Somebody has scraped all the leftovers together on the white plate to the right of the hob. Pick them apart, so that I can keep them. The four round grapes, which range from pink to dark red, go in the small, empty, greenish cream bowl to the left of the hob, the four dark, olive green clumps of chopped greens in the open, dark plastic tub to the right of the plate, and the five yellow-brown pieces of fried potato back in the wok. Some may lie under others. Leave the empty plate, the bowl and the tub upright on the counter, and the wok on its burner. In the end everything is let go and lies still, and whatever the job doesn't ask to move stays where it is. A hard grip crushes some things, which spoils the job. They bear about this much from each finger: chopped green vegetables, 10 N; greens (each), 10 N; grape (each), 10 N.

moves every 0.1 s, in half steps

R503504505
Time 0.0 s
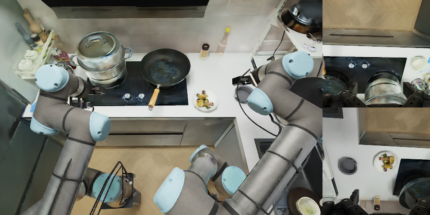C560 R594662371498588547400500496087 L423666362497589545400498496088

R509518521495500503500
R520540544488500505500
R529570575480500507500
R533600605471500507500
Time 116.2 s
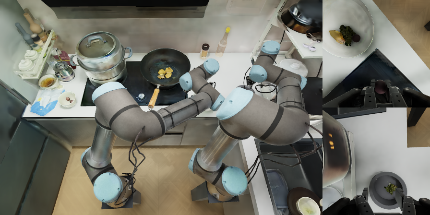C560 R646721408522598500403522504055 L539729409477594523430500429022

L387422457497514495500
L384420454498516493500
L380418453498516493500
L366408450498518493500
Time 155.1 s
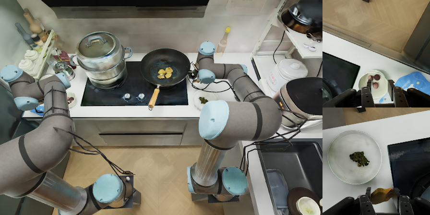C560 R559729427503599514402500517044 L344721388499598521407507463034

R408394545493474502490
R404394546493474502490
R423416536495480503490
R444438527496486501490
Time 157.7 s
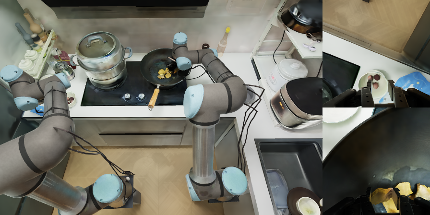C560 R528741457499599513405504469044 L344721388499598521407507463034

hold
R500502500
R500506500
R500508500500500500516
R500510500502500500516
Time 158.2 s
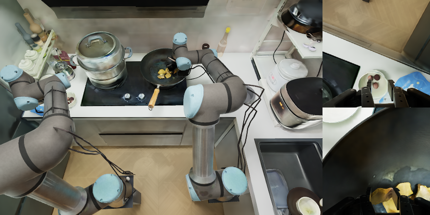C560 R528742457500599514405504469044 L344721388499598521407507463034

R500506500500500500516
R500502498500500500516
R500484498500500500514
R500468498
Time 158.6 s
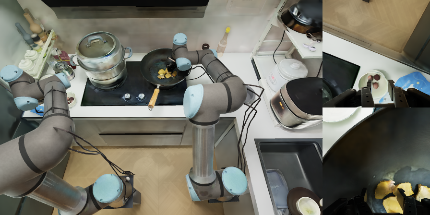C560 R528742457500599514405504469060 L344721388499598521407507463034

R515434481498500500500
R528402464498500501500
R548386440496500501500
R563382421494500500500
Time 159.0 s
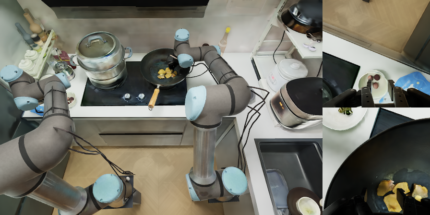C560 R531733454500599513405504468060 L344721388499598521407507463034

R574388403492500500500
R580392394492500500500
R584398387492500500500
R587400384492500500500
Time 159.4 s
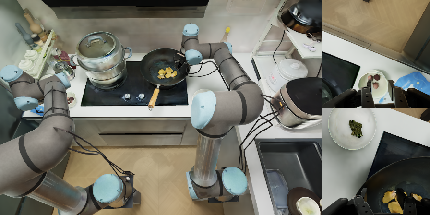C560 R540720442500600509405503468060 L344721388499598521407507463034

R566426409494500500500
R545450437
R526472463
R511486480
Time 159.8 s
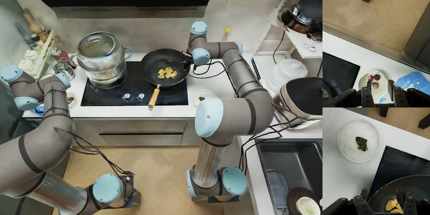C560 R546713433500600507405502468060 L344721388499598521407507463034

R505492489
R501496494
hold
hold
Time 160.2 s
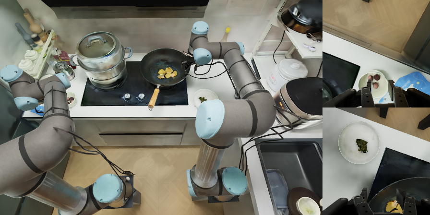C560 R547712432500600507405502468060 L344721388499598521407507463034

R499502504
R499502504
R499502504
R499502504
R499502504
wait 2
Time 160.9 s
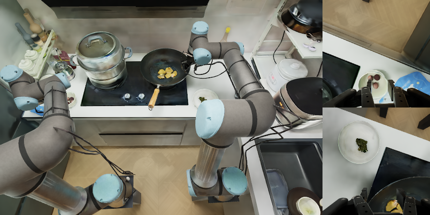C560 R547712433500600507405502468060 L344721388499598521407507463034

hold
R516524496
R558586484496500499500
R607664459492500498500
R646728427488500499500
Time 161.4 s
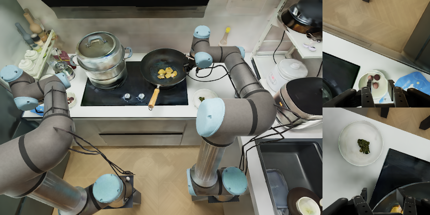C560 R552721431500600506405502468060 L344721388499598521407507463034

R626696433490500500500
R625698414490500500500
R599660418492500500500
R570614435494500500500
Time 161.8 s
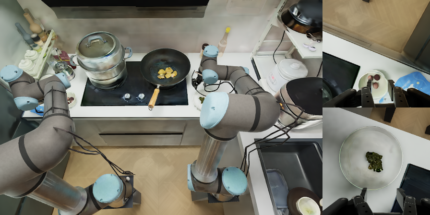C560 R567744422500600502405501468060 L344721388499598521407507463034

R545574453
R523540473
R512520484
R506510491
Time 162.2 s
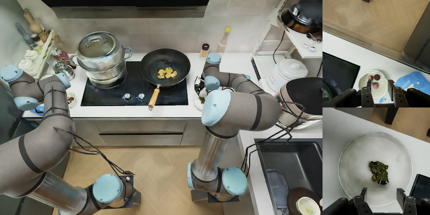C560 R571751418500600501405500468060 L344721388499598521407507463034

R503506495
R503504497
hold
hold
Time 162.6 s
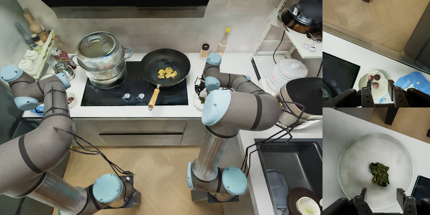C560 R572752418500600500405500468060 L344721388499598521407507463034

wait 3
R501506494502496500493
R503514486504490501493
R507522481506484501493
R508526477506482501490
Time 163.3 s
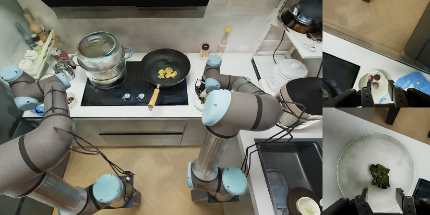C560 R572753417500600501406500465055 L344721388499598521407507463034

R507530479507480504500
R507534481507478504500
R505538487505484503500
R504540493504488501500
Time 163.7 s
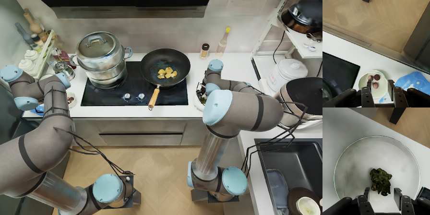C560 R573757414498600504410500457050 L344721388499598521407507463034

R503542497502494500500
R500544500
R500540500
R500534502
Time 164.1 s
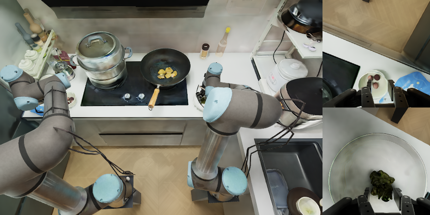C560 R573762414498600504410500456050 L344721388499598521407507463034

R500526500
R500518500
R500510500
R500506500
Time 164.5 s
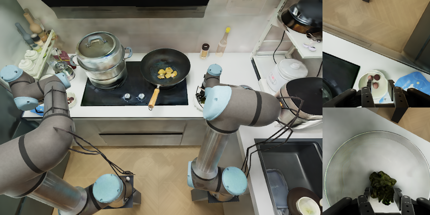C560 R573765414498600504410500456050 L344721388499598521407507463034

R500502500502500500490
R500502500502500500490
R500500502500500500490
R500498502
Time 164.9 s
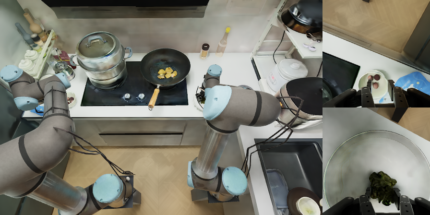C560 R573765414498600505410500456042 L344721388499598521407507463034

R499486506500500500494
R498474510
R497460512
R497446512
